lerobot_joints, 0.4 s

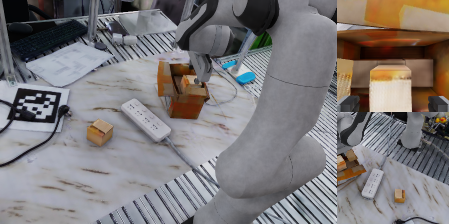R joints -14 22 -14 -124 8 145 -55, 494 -269 153, -1 0 -100, 91 -41 -1, 75. Camera -90 470 815, 47 -54 -69, -56 -79 24
{"j1.pos": -14.0, "j2.pos": 22.1, "j3.pos": -14.3, "j4.pos": -124.3, "j5.pos": 8.4, "j6.pos": 144.9, "j7.pos": -54.9, "grip.pos": 96}

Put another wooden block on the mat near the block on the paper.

{"j1.pos": -14.9, "j2.pos": 24.5, "j3.pos": -13.1, "j4.pos": -125.3, "j5.pos": 10.3, "j6.pos": 148.8, "j7.pos": -56.4, "grip.pos": 98}
